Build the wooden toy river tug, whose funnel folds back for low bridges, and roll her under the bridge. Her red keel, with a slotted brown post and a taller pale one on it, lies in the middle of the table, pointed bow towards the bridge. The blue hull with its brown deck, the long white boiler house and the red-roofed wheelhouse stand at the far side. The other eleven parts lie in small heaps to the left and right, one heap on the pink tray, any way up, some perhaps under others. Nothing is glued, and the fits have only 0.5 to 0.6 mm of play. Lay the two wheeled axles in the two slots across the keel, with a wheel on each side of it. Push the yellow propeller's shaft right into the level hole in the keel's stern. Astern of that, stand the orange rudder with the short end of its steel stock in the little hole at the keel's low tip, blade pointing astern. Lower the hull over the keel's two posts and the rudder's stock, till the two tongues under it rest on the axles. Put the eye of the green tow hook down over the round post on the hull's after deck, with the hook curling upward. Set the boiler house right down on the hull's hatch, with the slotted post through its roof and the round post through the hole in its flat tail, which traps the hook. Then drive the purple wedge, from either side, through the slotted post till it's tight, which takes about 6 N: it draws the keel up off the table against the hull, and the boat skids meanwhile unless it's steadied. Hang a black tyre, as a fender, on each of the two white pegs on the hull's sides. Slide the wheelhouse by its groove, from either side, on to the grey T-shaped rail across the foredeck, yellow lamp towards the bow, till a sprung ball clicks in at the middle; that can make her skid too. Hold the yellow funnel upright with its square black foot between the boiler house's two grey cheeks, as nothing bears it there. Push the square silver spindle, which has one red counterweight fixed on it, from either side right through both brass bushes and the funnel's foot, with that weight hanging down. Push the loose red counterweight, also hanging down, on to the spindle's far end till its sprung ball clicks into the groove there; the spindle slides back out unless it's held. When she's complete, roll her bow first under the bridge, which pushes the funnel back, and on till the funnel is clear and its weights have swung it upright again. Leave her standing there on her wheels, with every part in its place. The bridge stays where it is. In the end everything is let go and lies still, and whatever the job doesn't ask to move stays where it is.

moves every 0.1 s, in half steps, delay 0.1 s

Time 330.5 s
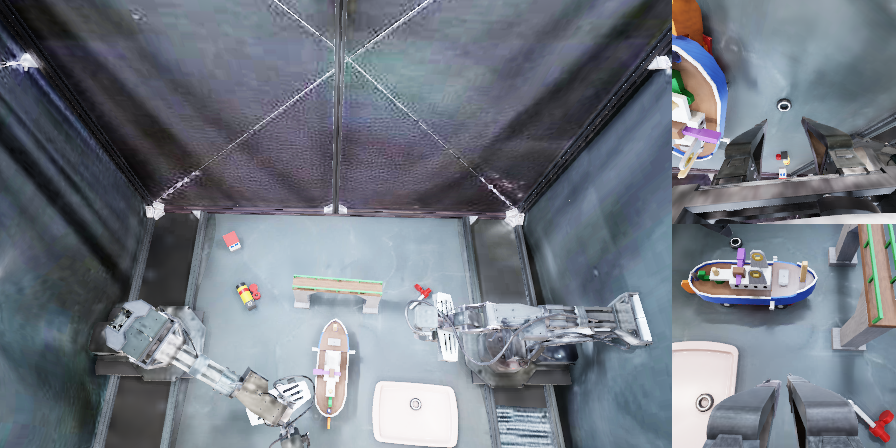C564 R552765304442581500497497400004 L470800274489597522408499460053

L496530505506496505500
L497522503505498504500
L497520503
L495520503505498504500
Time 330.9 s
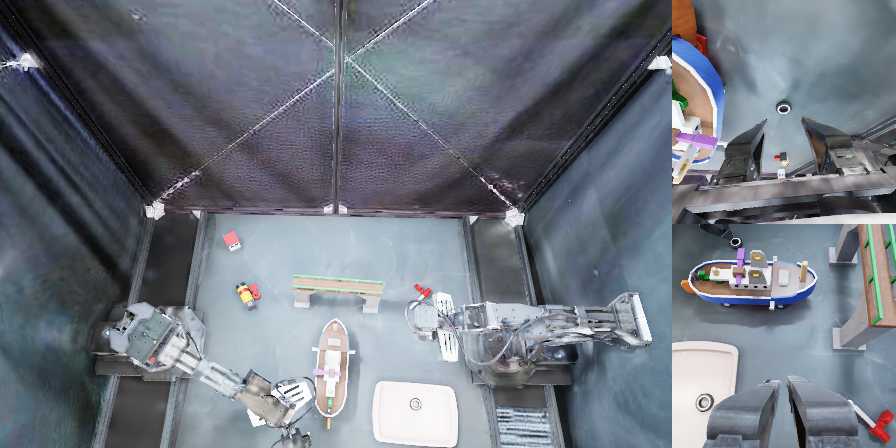C564 R552765304442581500497497400004 L470802274488597522409498459053

L495520503505498504500
L495518503
L497514503
L499508502
hold
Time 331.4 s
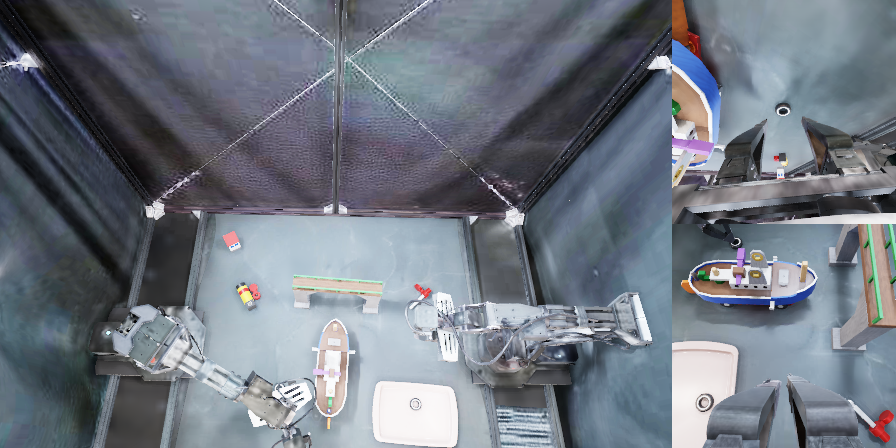C564 R552765304442581500497497400004 L469804274486596524409498458053

hold
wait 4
L497514503
L497530507
L493540512
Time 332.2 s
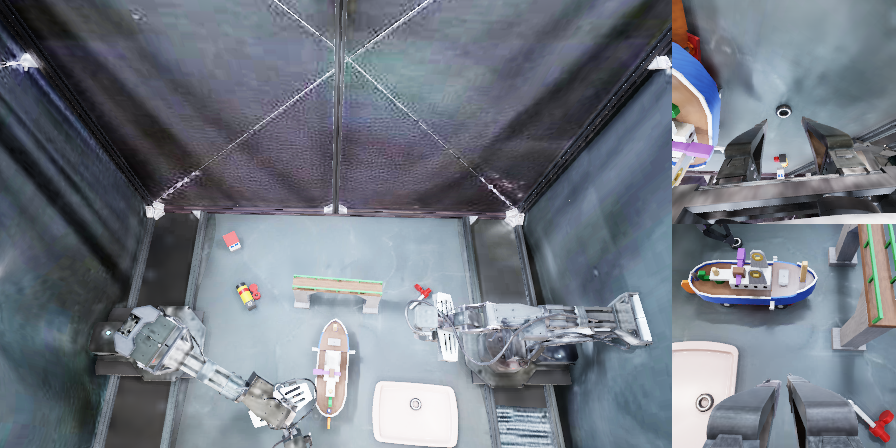C564 R552765304442581500497497400004 L470806274487596524409498458053

L489546517
L489538517
L490530515
L491518514
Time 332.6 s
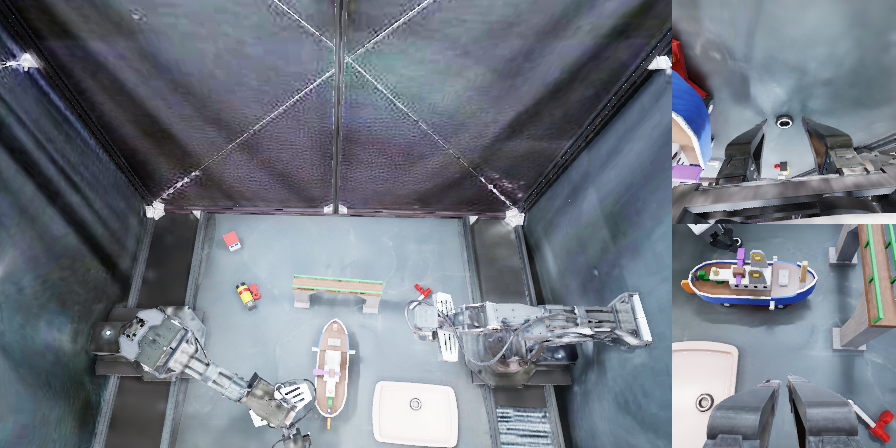C564 R552765304442581500497497400004 L470812275488596524409498459053

L493510512
L493504512
L493504512
L493504512
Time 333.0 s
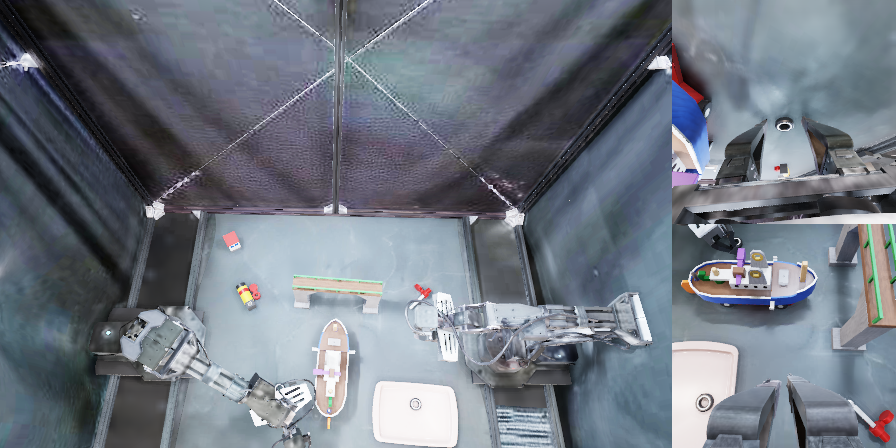C564 R552765304442581500497497400004 L469813275488596524409498459053

L494504511
L498502509502498501460
L497502507502498501460
L496502505499498502460
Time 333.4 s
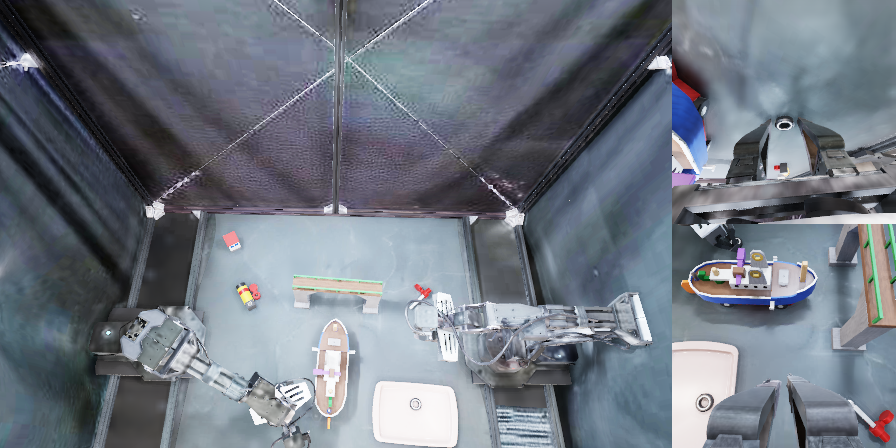C564 R552765304442581500497497400004 L469814276487596525409498459035

L496502502499500502469
L500502500499500502469
L500502500500500500469
L497482500
L497462500
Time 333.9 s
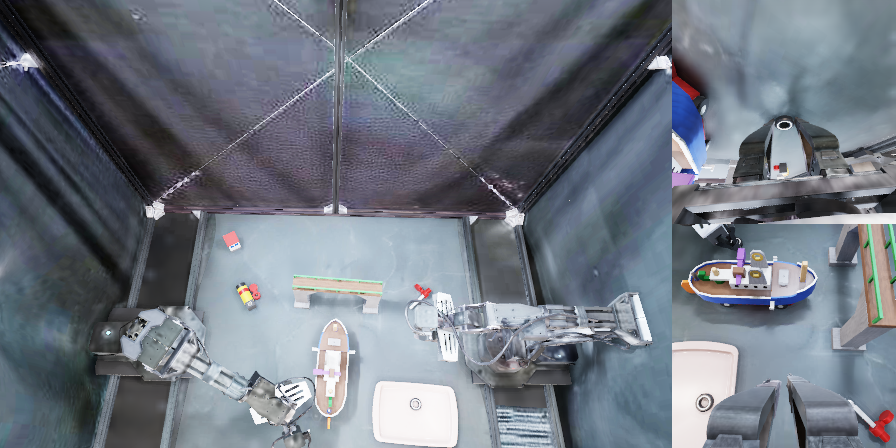C564 R552765304442581500497497400004 L469814276487596524409498458031

L500444500
L507430495
L510448490497502495490
L513466490497502495490
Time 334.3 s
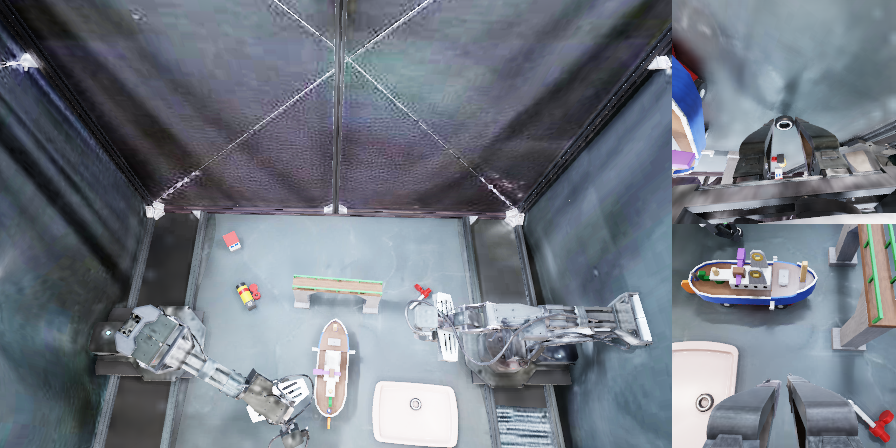C564 R552765304442581500497497400004 L467808278484595526410497457031

L513480490497502495490
L513482490497504495490
L513482490497504495490
L513482490497504495490
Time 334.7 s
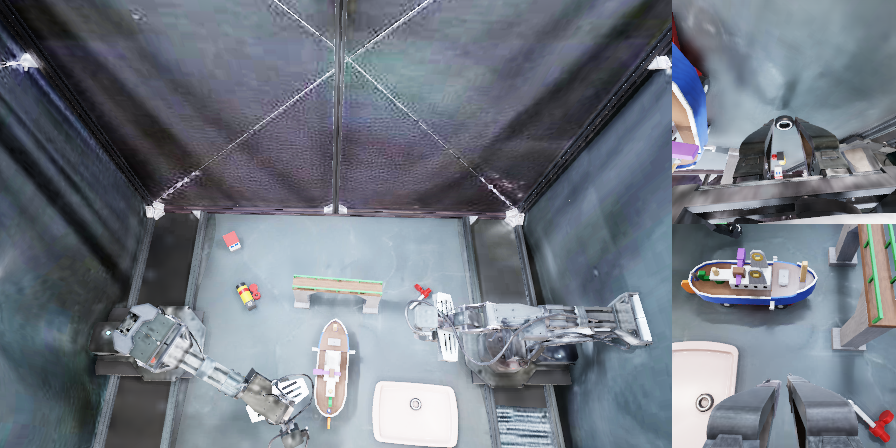C564 R552765304442581500497497400004 L467806278484595526410497457031

L509486492
L505492494
L502496494
L500498497
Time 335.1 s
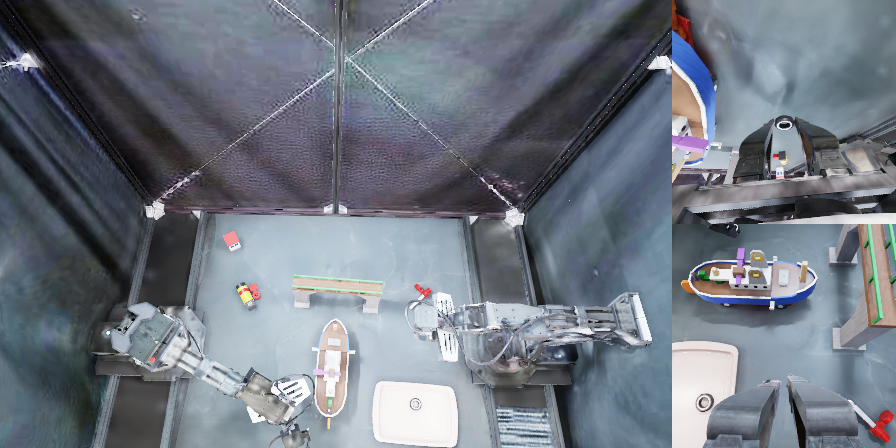C564 R552765304442581500497497400004 L468804277486596525409498458031

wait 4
L503502500492496491490
L505504504485492480490
L502506507480488474490
L501508514480484471490
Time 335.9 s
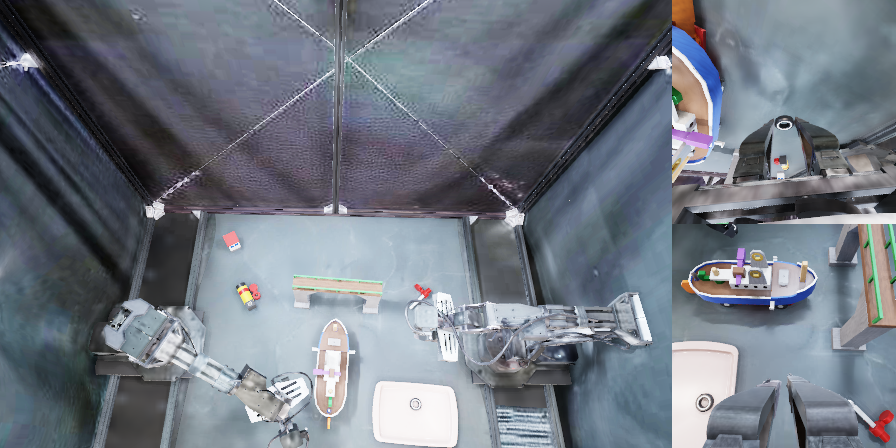C564 R552765304442581500497497400004 L469804276494598519410503457031

L506508515480482471490
L507508513479482472490
L510506513479482472490
L511504514479480472490
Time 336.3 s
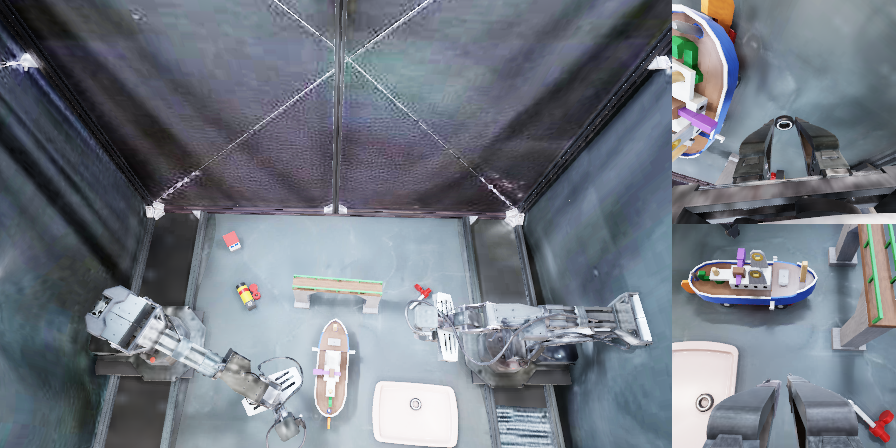C564 R552765304442581500497497400004 L471803277512599506415513449031

L511502514477480471490
L511502514477480471490
L515500517479480472490
L515498517479480472490
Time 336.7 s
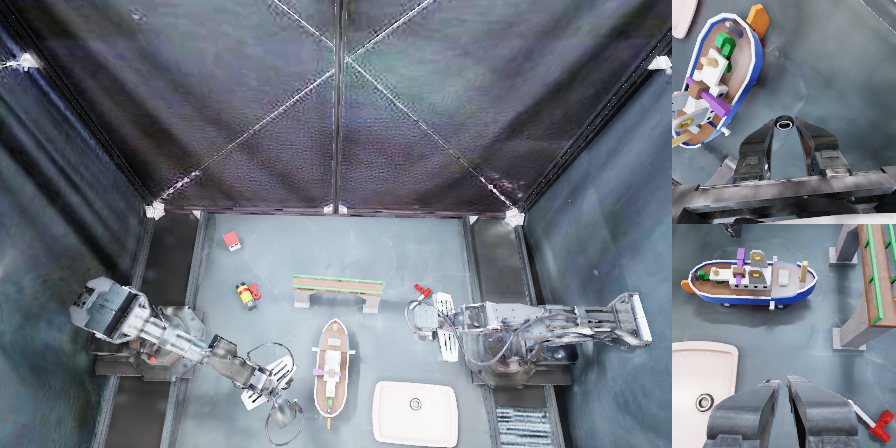C564 R552765304442581500497497400004 L474801279530595494423521439031

L516498521479478472490
L516496521479478472490
L514496524479478472490
L515494525477478474490
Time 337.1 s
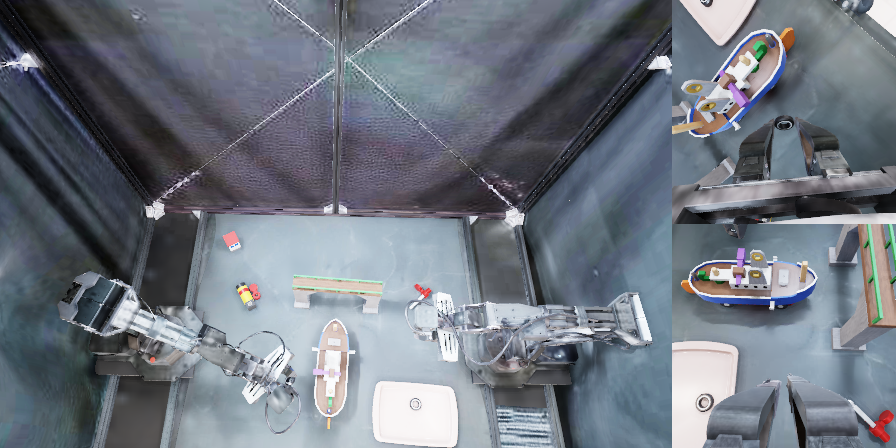C564 R552765304442581500497497400004 L477798281549586486435525428031

L516494528477478474490
L513494531479478475490
L512496533480478474490
L512496536480478474490
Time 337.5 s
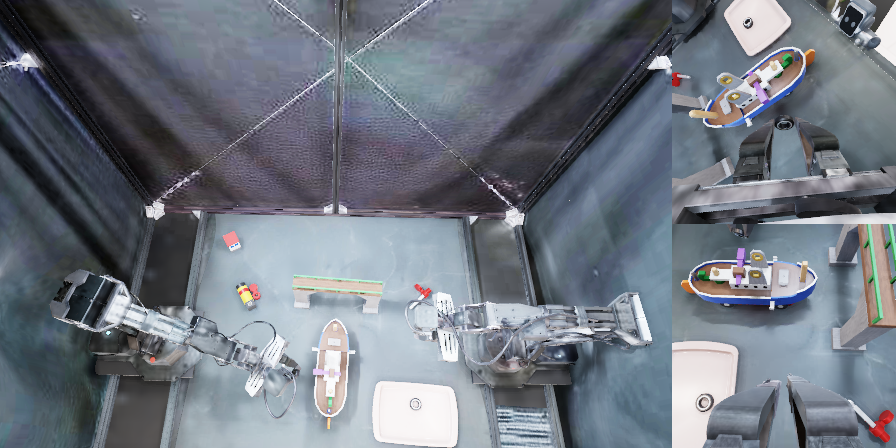C564 R552765304442581500497497400004 L481794285565574482449525418031

L511498537477478474490
L509498540477478474490
L506504541479480475490
L503508541480478476490
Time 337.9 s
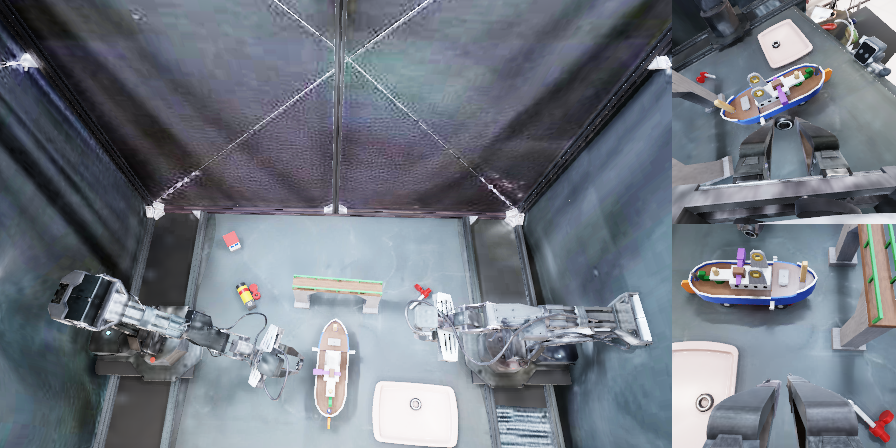C564 R552765304442581500497497400004 L483791290578560482462522410031

L500520544478476480490
L499528543477476481490
L497538542477478481490
L495546537477480484490
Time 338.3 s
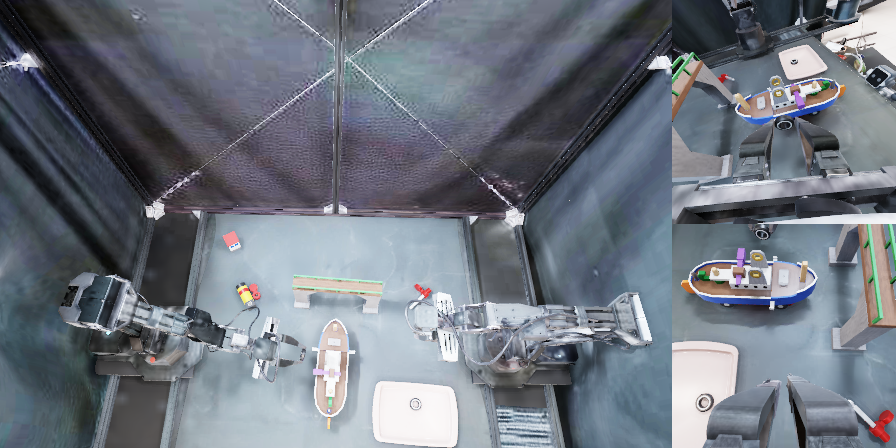C564 R552765304442581500497497400004 L485790297590541486478514403031

L494540526483486492490
L493540518488490496490
L494544513490492497490
L494544513490492497490
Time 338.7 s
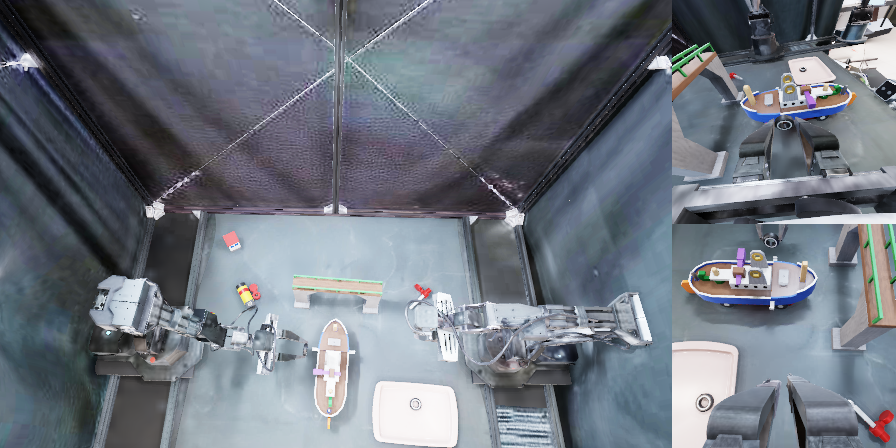C564 R552765304442581500497497400004 L486794301594531489486507401031

L491536514490492500490
L494530511493494502490
L500528510495494503490
L504524508496496505490
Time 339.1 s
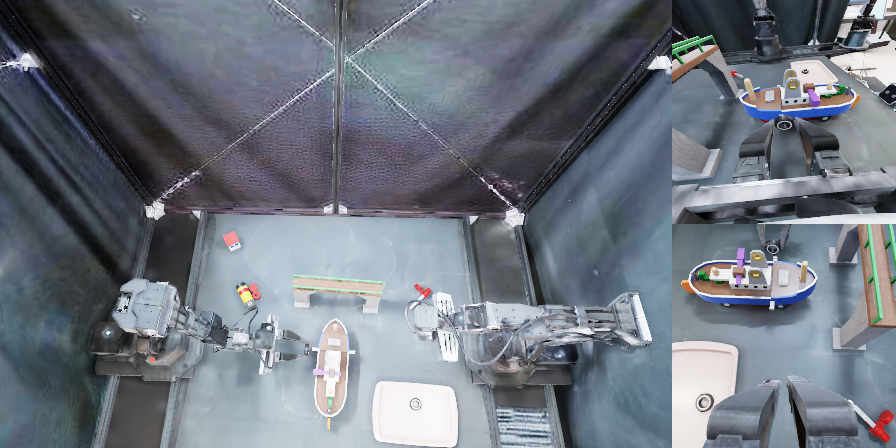C564 R552765304442581500497497400004 L487797302596528490489503401031

L509520508
L505522507
L499522507
L495520506
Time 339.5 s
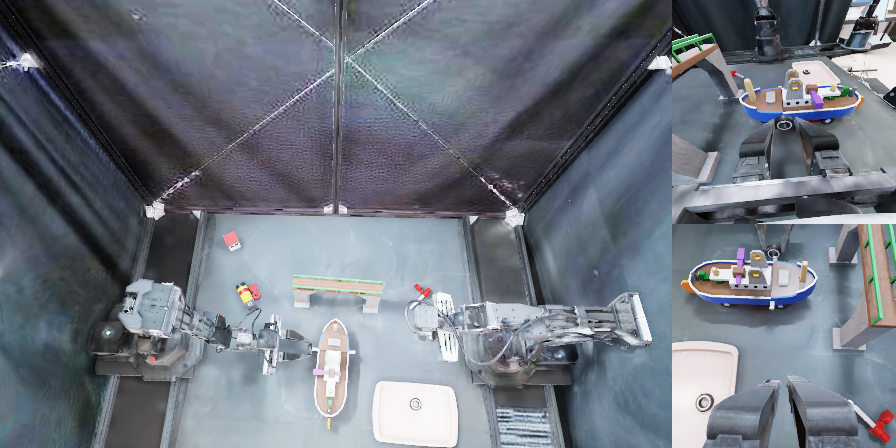C564 R552765304442581500497497400004 L489798302596528490489502401031

L493518505
L495518506
L495518506
L495512506
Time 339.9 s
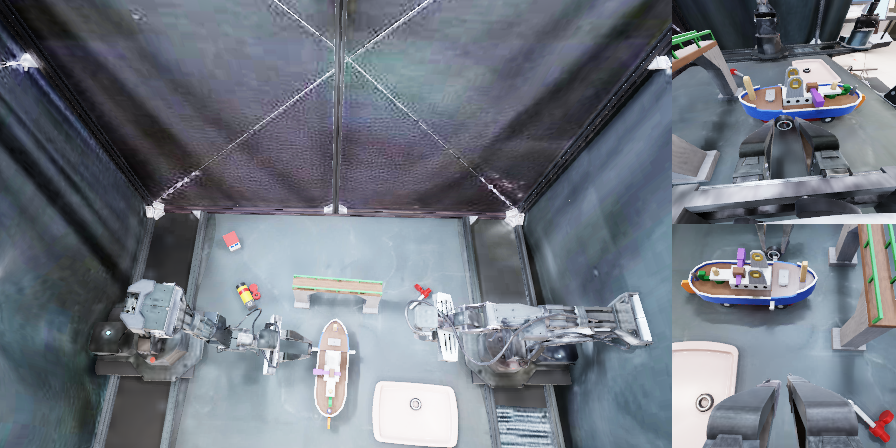C564 R552765304442581500497497400004 L489799302595529491490502401031

L496506505
L496504502
L497504500
L497504500
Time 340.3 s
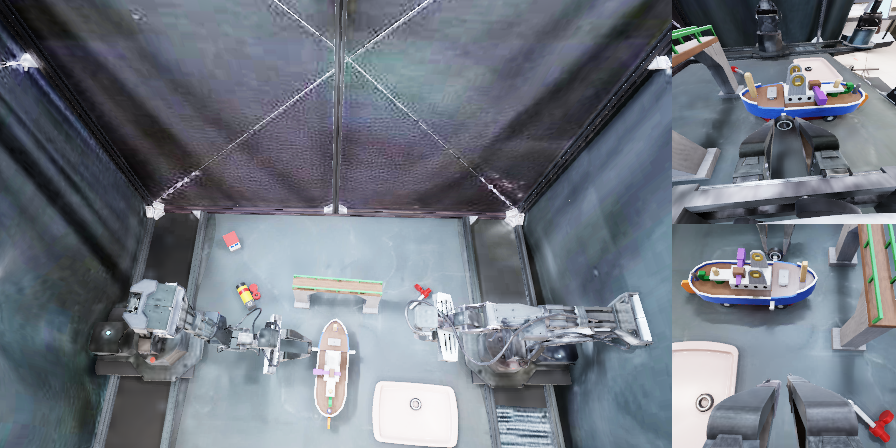C564 R552765304442581500497497400004 L489800303595529491490501400031

hold
L497502500
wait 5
L497502500498498499490
L496504499
L497504497
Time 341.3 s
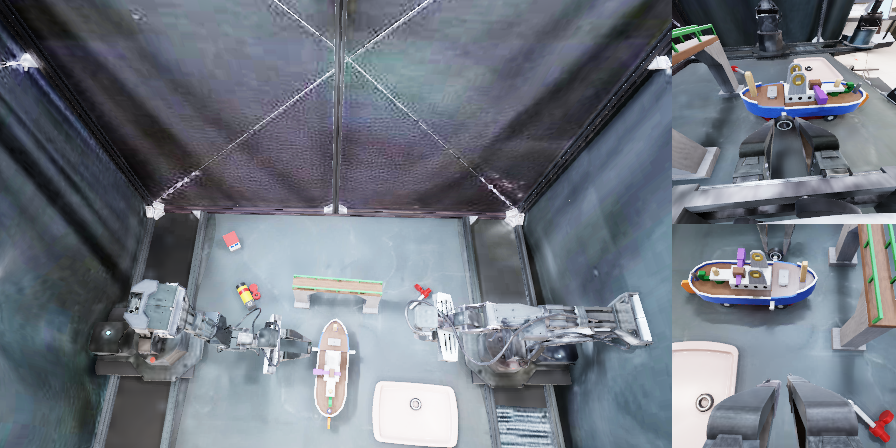C564 R552765304442581500497497400004 L488800303595529491491501400031

L498502496
L498500496
L499500494
L505500494
L509500495
L512500494
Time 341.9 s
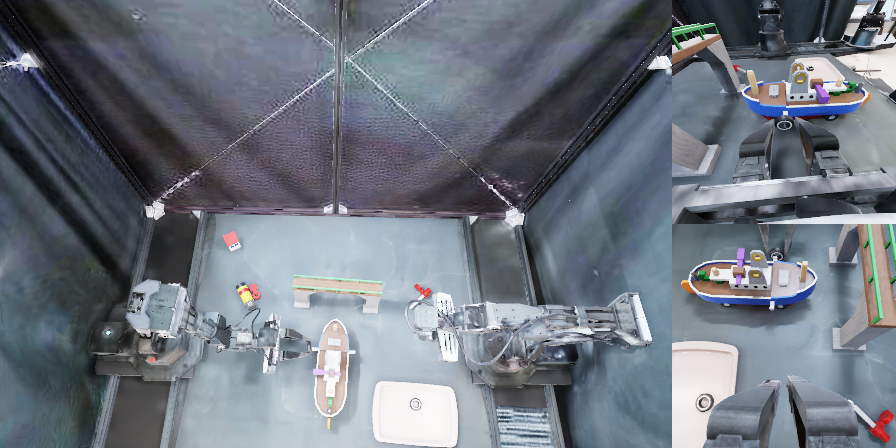C564 R552765304442581500497497400004 L488800303595529492492501400031

L513500493
L519498495
L521498494
L523498493
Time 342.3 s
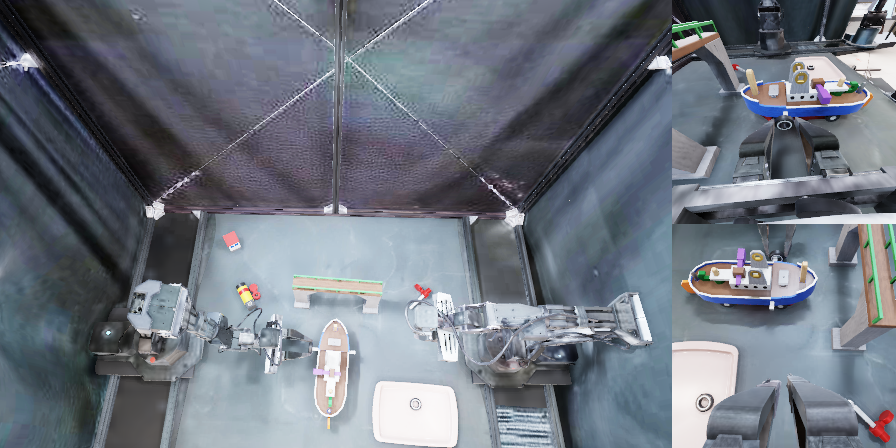C564 R552765304442581500497497400004 L489801303595529492492501400031

L526496493
L521496494
L515494494
L511496493
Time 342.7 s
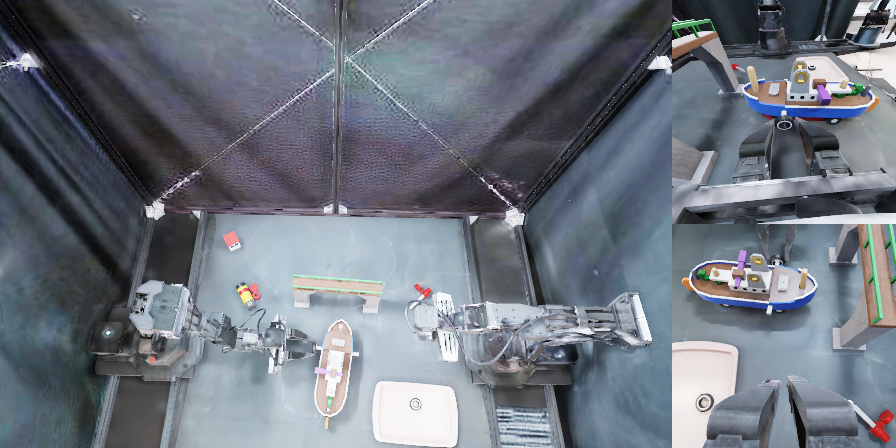C564 R552765304442581500497497400004 L491801303595530493492501400031

L511500493
L509504495
L511502493
L509498492
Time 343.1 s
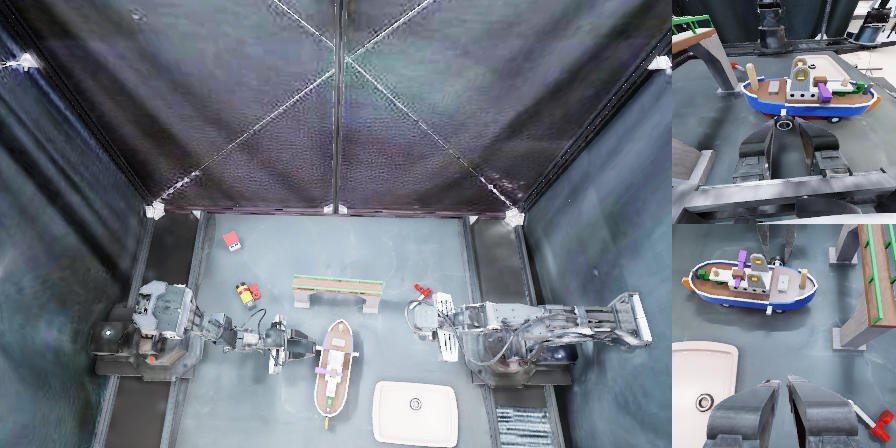C564 R552765304442581500497497400004 L491803303595530493492501400031

L509496492
L509494495
L511494493
L509494492
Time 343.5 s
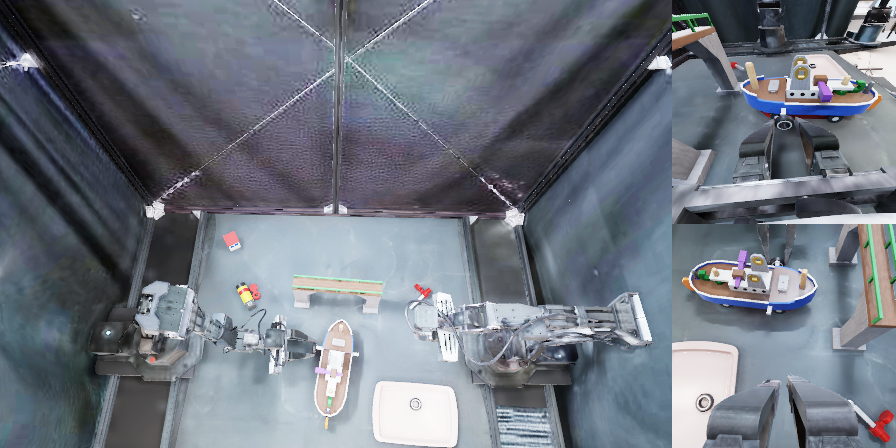C564 R552765304442581500497497400004 L492803303595530493492501400031

L508494493
L505496494
L503496497
hold
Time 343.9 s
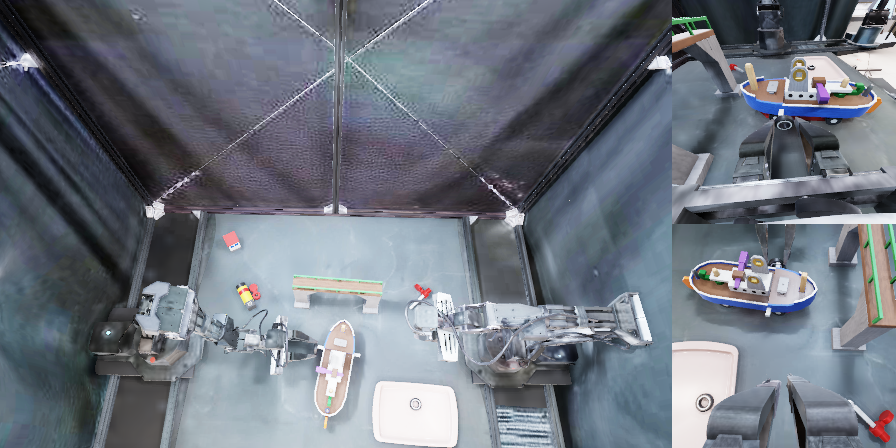C564 R552765304442581500497497400004 L493802303595529492492501400031

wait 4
L499496502501502498490
L499496502500506500490
L498496506500508500490
L496492512500506500490
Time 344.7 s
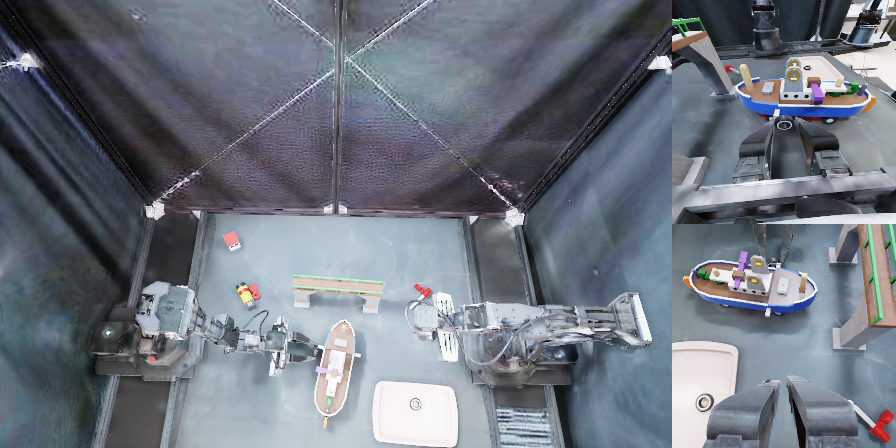C564 R552765304442581500497497400004 L493802301595529489488501401031

L496490517500506500490
L497490516500506500490
L496490517500504500490
L495492516500504500490
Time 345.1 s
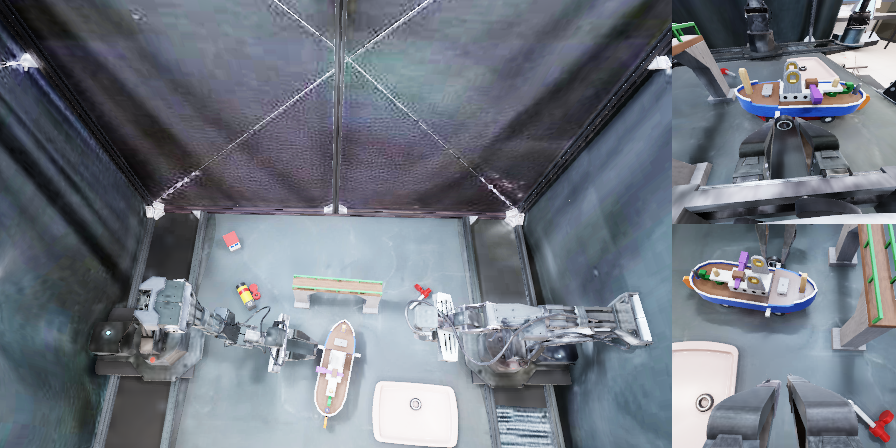C564 R552765304442581500497497400004 L492801302594529483482501402031

L496496515
L497498513
L497498510
L497500510
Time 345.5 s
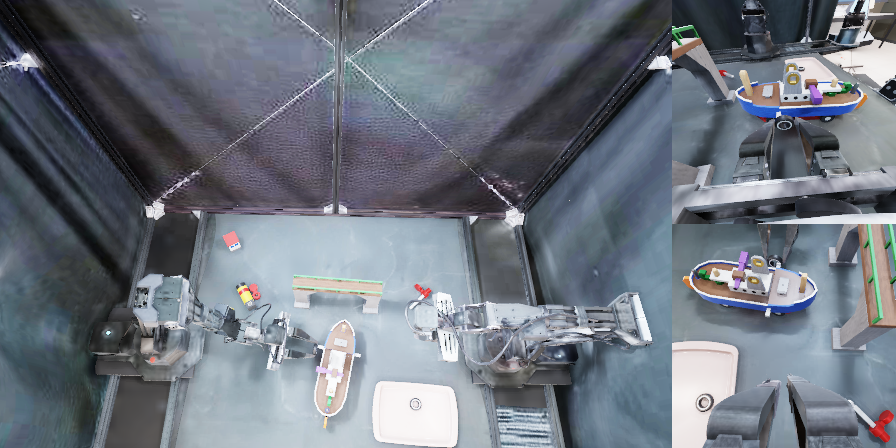C564 R552765304442581500497497400004 L492800302594529481480501402031

L497500510
L497500510
L501500506
L503502503
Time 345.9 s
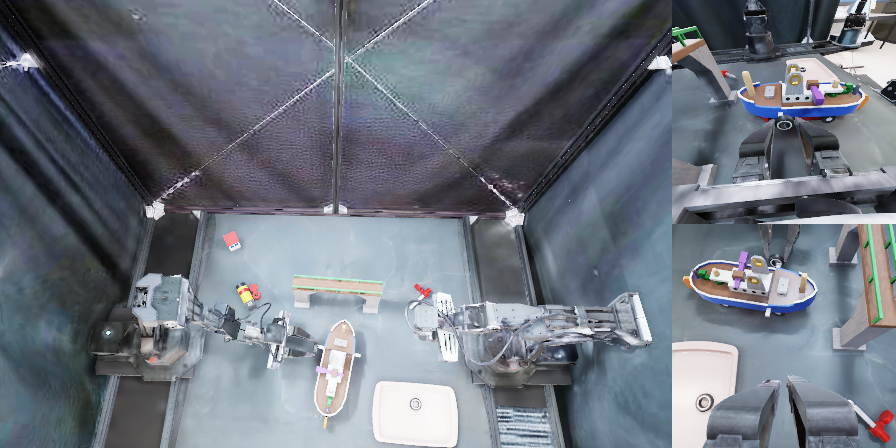C564 R552765304442581500497497400004 L492800303594529482480501402031

L510502500
L514500499
L518498497
L518500494
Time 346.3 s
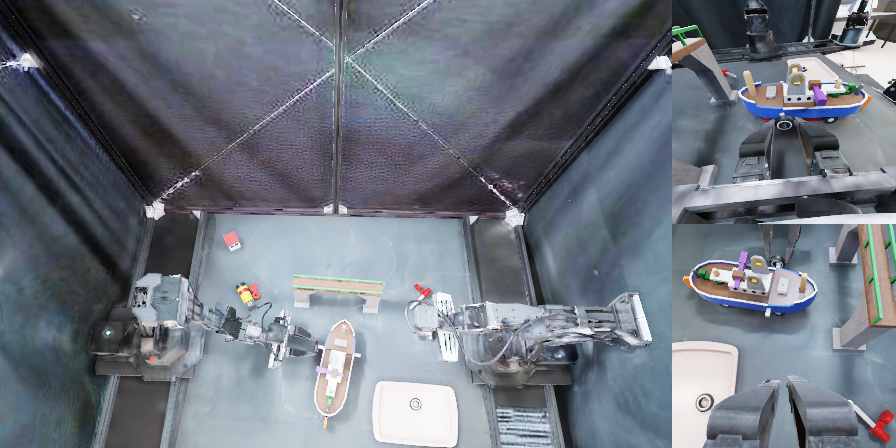C564 R552765304442581500497497400004 L493800304594529482481501402031

L518502494
L516504493
L512506492
L508506493
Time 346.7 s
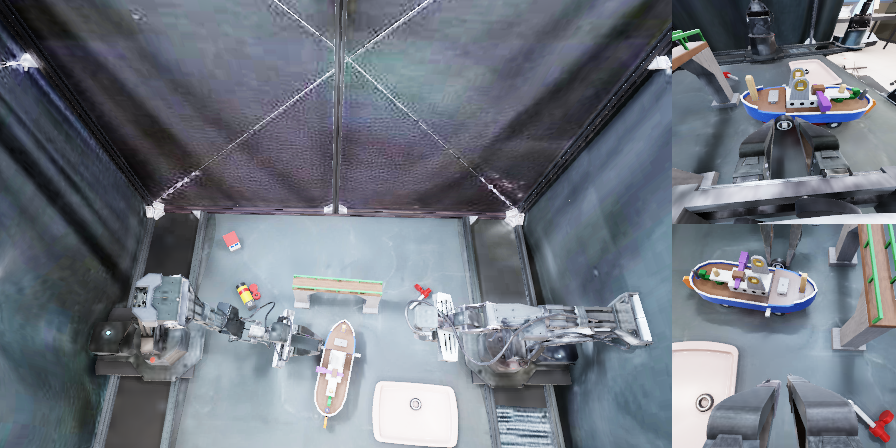C564 R552765304442581500497497400004 L496799304594528483482501402031

L505512491
L503518493
L503516493
L503510493
